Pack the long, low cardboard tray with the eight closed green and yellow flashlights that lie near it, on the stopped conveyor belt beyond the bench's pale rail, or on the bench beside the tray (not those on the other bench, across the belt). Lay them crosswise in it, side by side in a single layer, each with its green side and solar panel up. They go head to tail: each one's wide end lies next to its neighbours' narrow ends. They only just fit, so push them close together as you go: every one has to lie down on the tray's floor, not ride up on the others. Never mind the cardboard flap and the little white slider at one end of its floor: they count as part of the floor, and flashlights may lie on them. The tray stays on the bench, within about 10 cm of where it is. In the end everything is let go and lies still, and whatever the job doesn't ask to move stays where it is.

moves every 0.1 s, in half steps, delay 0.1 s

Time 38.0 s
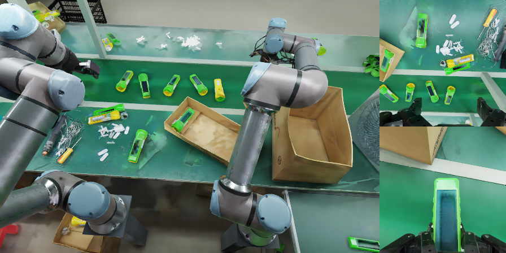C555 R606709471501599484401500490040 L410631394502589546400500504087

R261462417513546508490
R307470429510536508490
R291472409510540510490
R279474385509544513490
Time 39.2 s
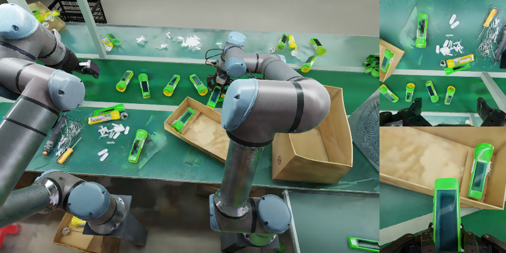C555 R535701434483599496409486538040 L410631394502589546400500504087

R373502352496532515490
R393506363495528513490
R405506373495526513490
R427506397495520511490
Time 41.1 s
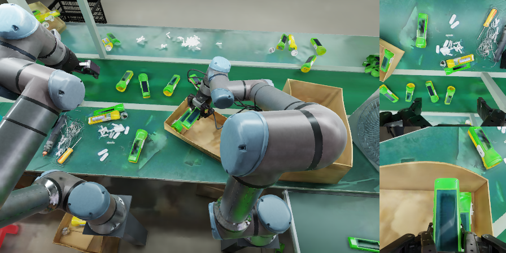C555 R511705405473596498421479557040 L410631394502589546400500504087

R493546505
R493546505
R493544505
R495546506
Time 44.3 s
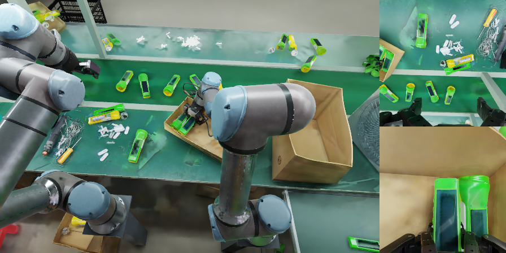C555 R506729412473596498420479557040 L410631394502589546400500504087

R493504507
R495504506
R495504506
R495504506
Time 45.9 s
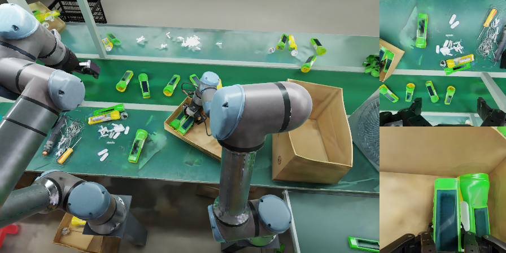C555 R505730414473596498420479557041 L410631394502589546400500504087

R505488497500500500505
R507476495
R508464494
R508456494
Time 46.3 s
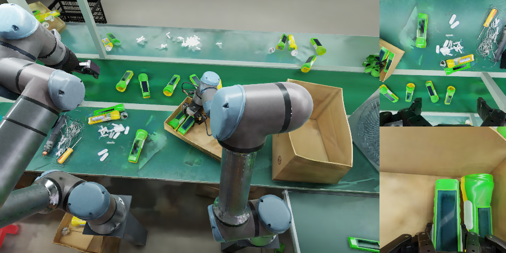C555 R505729413473596498420479557047 L410631394502589546400500504087

R508452494
R507450495
R508448497
R508448497
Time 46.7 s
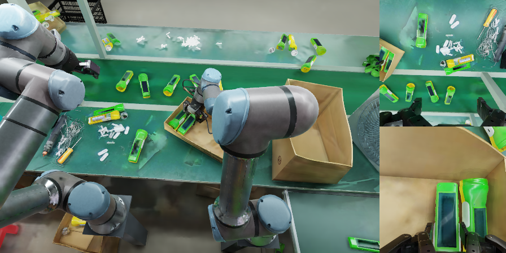C555 R506724412473596497420479557047 L410631394502589546400500504087

R506458498
R506458498
R506458498
R506454498
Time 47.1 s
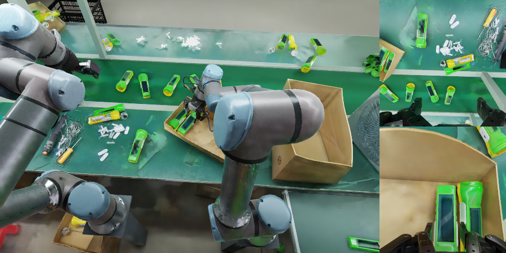C555 R507719412473596497420479557047 L410631394502589546400500504087

R508452497
R508450497
R507448495
R507448495
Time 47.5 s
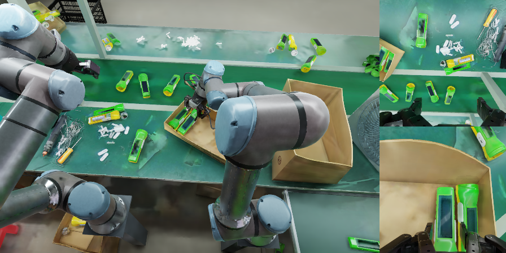C555 R507713411473596497420479557047 L410631394502589546400500504087

R507448495
R506460498
R504470499
R503482501
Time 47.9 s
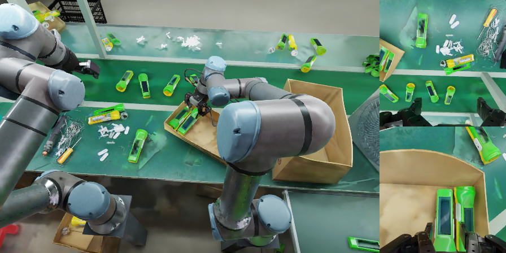C555 R508708411473596497420479557047 L410631394502589546400500504087

R501490502
R501494502
R501496502
R501496502
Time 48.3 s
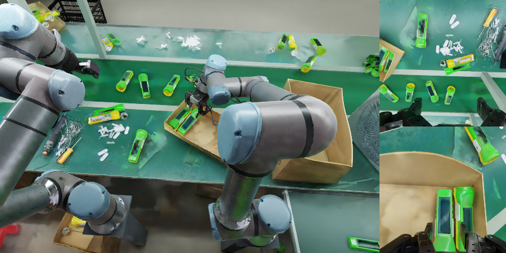C555 R508706411473596498420479557047 L410631394502589546400500504087

hold
hold
hold
hold
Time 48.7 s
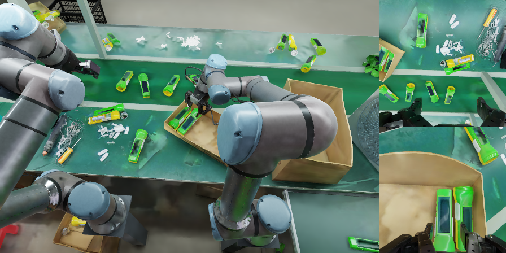C555 R509706411473596498420479557047 L410631394502589546400500504087

hold
R500500507502498499500
R503500529502490496500
R506498564505480494500
R511500604508466490500
R516502642511452488500
R520506676514440485500
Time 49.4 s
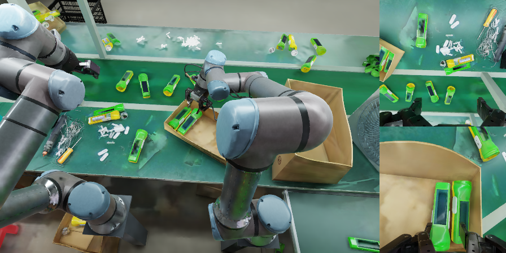C555 R509705418475597498416480550047 L410631394502589546400500504087

R523512703516430481500
R525522719515422480500
R528532726514416478500
R529542725514414478500
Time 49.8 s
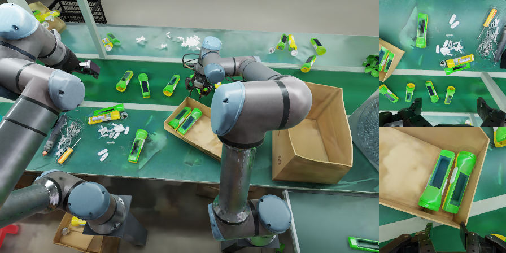C555 R512706441483598499404483524047 L410631394502589546400500504087

R530550715511414478500
R529556696510416479500
R527558673505422479500
R525556645505432482500
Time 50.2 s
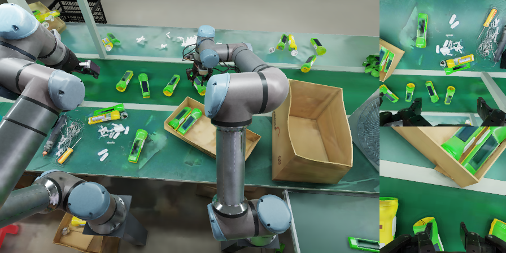C555 R516711467492600500401492489047 L410631394502589546400500504087

R519550616501444484500
R515540582502458489500
R509530552500472493500
R505520528499484496500
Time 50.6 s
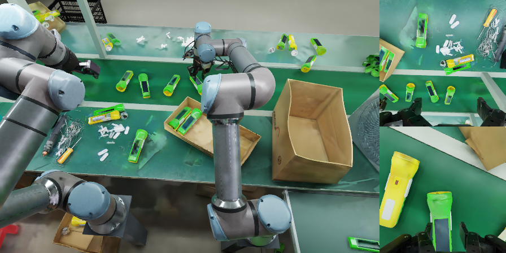C555 R519716482499600500406499465047 L410631394502589546400500504087

R502514513499492498500
R499510506
R498508501
R498506501
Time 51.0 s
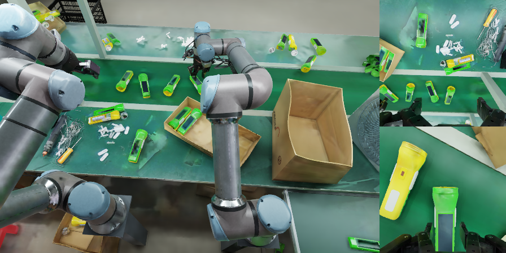C555 R519717485500600500408500460047 L410631394502589546400500504087

R497506499
R499504498
hold
hold
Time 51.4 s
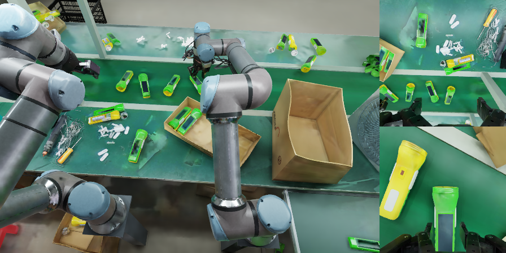C555 R519718485500600500408500460047 L410631394502589546400500504087

hold
hold
R500512500500500500516
R499522503502500499516
R499526503502500499516
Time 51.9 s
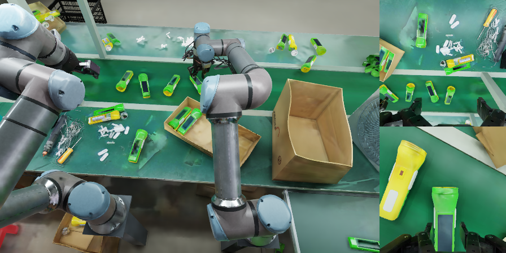C555 R519718485500600500408500460047 L410631394502589546400500504087

R499534503500500500516
R501536502
R501534502
R501532502
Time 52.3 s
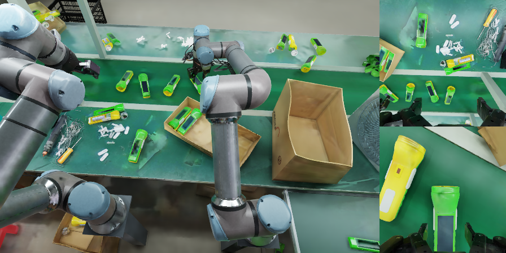C555 R519722485500600500408500460063 L410631394502589546400500504087

R501530502
R501528502
R501526502
R501524502
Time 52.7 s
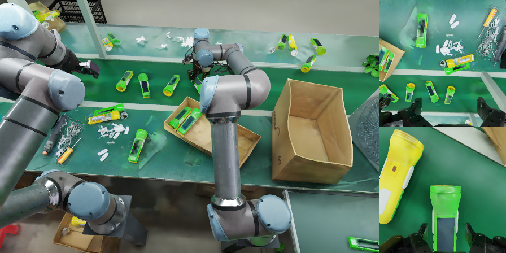C555 R519726485500600500408500460063 L410631394502589546400500504087

R501520502
R503518501
R503516501
R503514501
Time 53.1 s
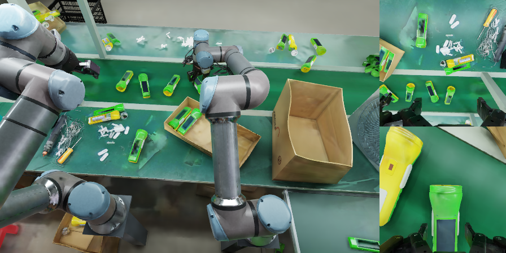C555 R519728485500600500408500460063 L410631394502589546400500504087

R503514501
R501514502
R501512502
R501512502
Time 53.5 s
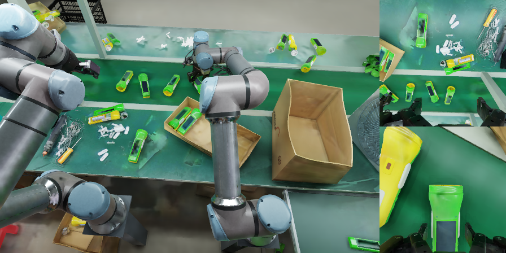C555 R519730485500600500408500460063 L410631394502589546400500504087

R503510501
R503510501
R503510501
R503510501
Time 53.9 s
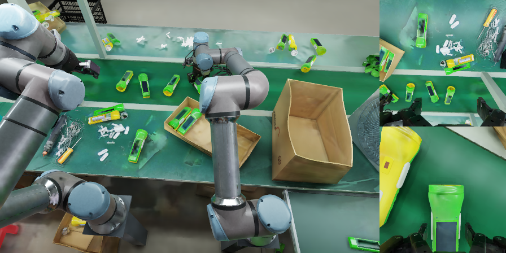C555 R519731485500600500408500460063 L410631394502589546400500504087

R503510501
R503510501
R503510501
R501508502
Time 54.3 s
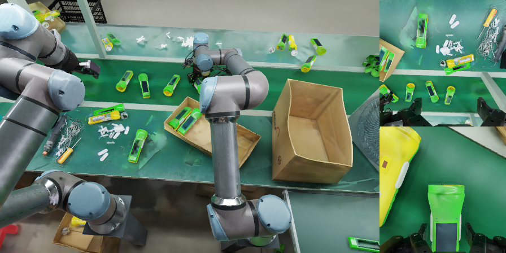C555 R519732485500600500408500460063 L410631394502589546400500504087

R501508502
R501506502
R501504502
hold
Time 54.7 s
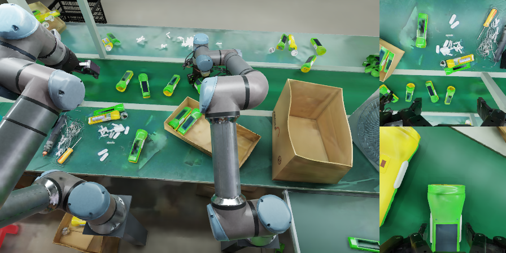C555 R519733485500600500408500460063 L410631394502589546400500504087

hold
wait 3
R501500502502500499460
R503500501500500500460
R503500501500500500460
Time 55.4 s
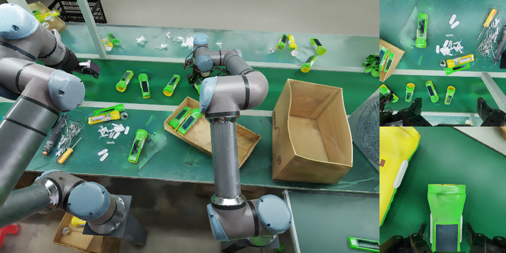C555 R519733486500600500408500460063 L410631394502589546400500504087

R502500499
R502500499500500500460
R499500498500500500461
R499500498500500500461
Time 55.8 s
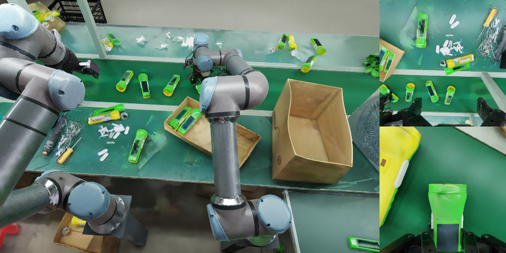C555 R519733486500600500408500460040 L410631394502589546400500504087

R499500498500500500461
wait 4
R499488498
R499476498
R499472498
R500462500
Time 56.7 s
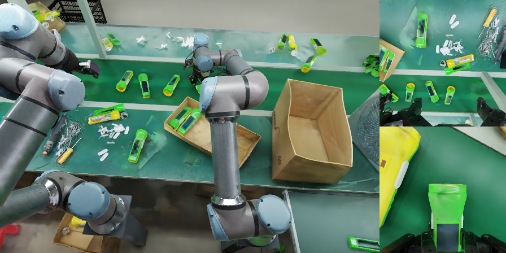C555 R519733485500600500408500460040 L410631394502589546400500504087

R499452503
R499456503
R499454503
R498452501
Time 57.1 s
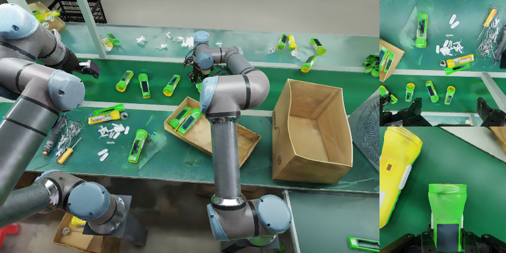C555 R519729485500600499408500460040 L410631394502589546400500504087

R498456501
R499454498
R498452494
R498458494
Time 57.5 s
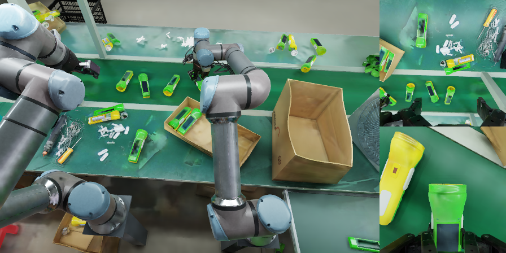C555 R519724485500600499408500460040 L410631394502589546400500504087

R499456491
R498454489
R498460489
R498458487
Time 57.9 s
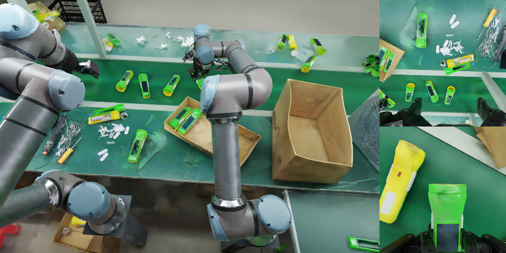C555 R519720484500600500408500460040 L410631394502589546400500504087

R498456487
R496462488
R496470491
R497478495
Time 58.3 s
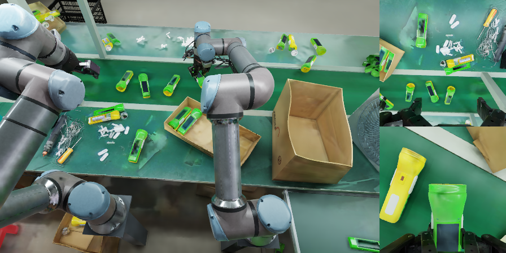C555 R519715482500600500408500460040 L410631394502589546400500504087

R498486497
R496490498
R497492499
R497494499
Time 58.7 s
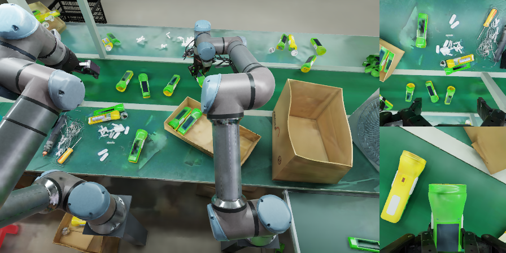C555 R519714482500600500408500460040 L410631394502589546400500504087

R497494499
R497496499
hold
hold
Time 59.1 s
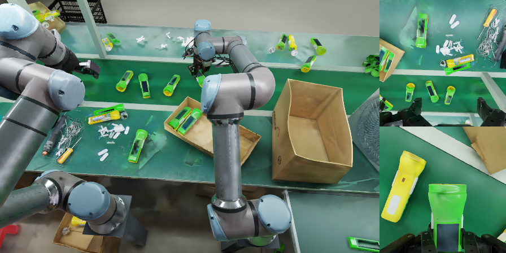C555 R519713482500600500408500460040 L410631394502589546400500504087

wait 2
R501498497500502500490
R499492484500508500490
R498480465501518502490
R497466439503530505490
R495454411505542507490
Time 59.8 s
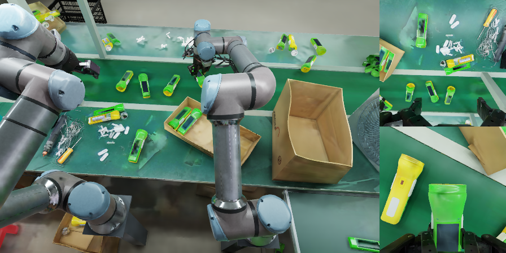C555 R519712480500600500407500463040 L410631394502589546400500504087

R494444382507552510490
R494440354505560511490
R494442326505568514490
R496446304504574517490
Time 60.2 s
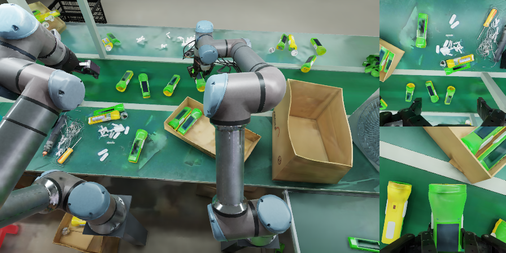C555 R518706467497600503402497482040 L410631394502589546400500504087

R495456285504578517490
R497468271503580518490
R498482265501580519490
R498494265501576519490
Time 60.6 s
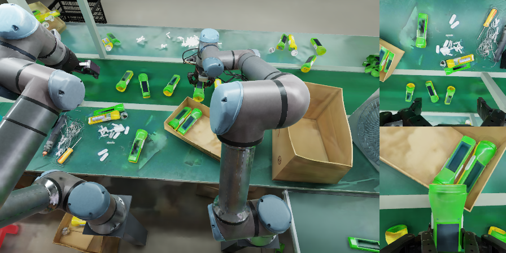C555 R517700442491599506401491513040 L410631394502589546400500504087

R498506273501572519490
R498516290500564517490
R498522314499556516490
R499522347497546514490
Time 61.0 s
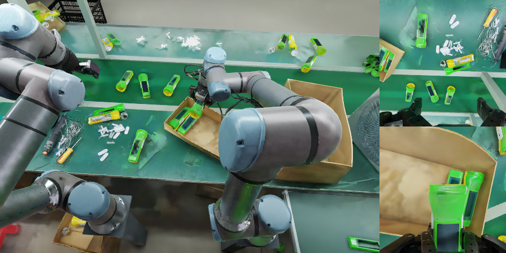C555 R517699415486599510411483542040 L410631394502589546400500504087

R500520388498534511490
R500514427499522506490
R500508458499512503490
R501504480499506503490
